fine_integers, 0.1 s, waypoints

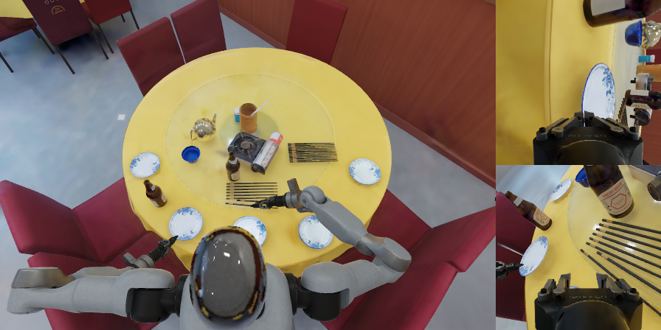R 434 -62 120, 18 79 -59, 57 -57 -60, 42. L 312 309 42, 73 -46 -51, 43 -27 86, 3. Camera -95 -38 1352, 52 0 -86, -2 -100 -1
43450,-6249,11960,-21756,-5836,-5296,4234,31179,30873,4153,18974,10491,5970,261

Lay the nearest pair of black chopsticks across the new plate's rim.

46086,-7580,10488,-21318,-9615,-5907,4268,31110,31151,1461,18971,10397,5960,0
